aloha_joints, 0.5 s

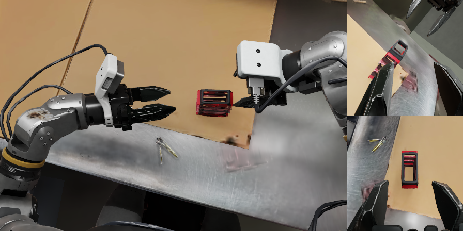R joints -76 -54 58 15 34 20 79, 303 -66 154, -12 57 -81, 99 17 -3, 49. L joints -11 40 2 -18 -64 52 -38, 261 50 137, 36 -92 -12, -72 -36 59, 42. Camera 103 4 721, 23 5 -97, 21 -98 0
[-0.190, 0.695, 0.038, -0.320, -1.124, 0.899, -0.668, 0.52, -1.323, -0.941, 1.018, 0.258, 0.595, 0.352, 1.370, 0.60]

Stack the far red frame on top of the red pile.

[-0.189, 0.696, 0.039, -0.316, -1.124, 0.897, -0.668, 0.53, -1.352, -0.959, 1.061, 0.265, 0.648, 0.327, 1.351, 0.61]
